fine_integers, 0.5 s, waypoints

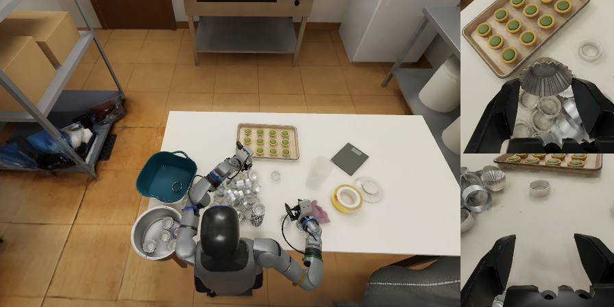R 244 -306 51, 89 28 -36, 28 -96 -5, 62. L 412 -101 158, 58 -50 -65, -74 -66 -15, 51. Camera -193 -20 1123, 56 -1 -83, -3 -100 -1
24380,-30627,5057,-24150,-3074,-16425,6202,41193,-10123,15825,23985,-11801,11983,5149

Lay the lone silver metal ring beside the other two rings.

39999,-25529,4531,-26626,-3405,-13771,6237,41198,-10126,15822,23982,-11805,11972,4652
